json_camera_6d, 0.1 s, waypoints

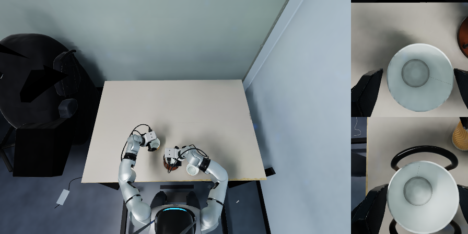R -27 240 938, -57 38 73, 2 -88 48, 71. L -133 161 1009, 55 21 81, 34 83 -45, 81. Camera 1053, -1 -46 -89
{"right": {"position": [-0.027, 0.240, 0.938], "rotation": [-0.821, -0.286, -0.494, 0.019, -0.879, 0.477], "gripper": 0.071}, "left": {"position": [-0.133, 0.161, 1.009], "rotation": [0.765, -0.521, -0.379, 0.341, 0.827, -0.447], "gripper": 0.081}}

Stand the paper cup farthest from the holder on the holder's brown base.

{"right": {"position": [-0.027, 0.248, 0.952], "rotation": [-0.824, -0.269, -0.498, 0.009, -0.886, 0.464], "gripper": 0.070}, "left": {"position": [-0.130, 0.161, 1.011], "rotation": [0.773, -0.514, -0.372, 0.336, 0.829, -0.448], "gripper": 0.082}}
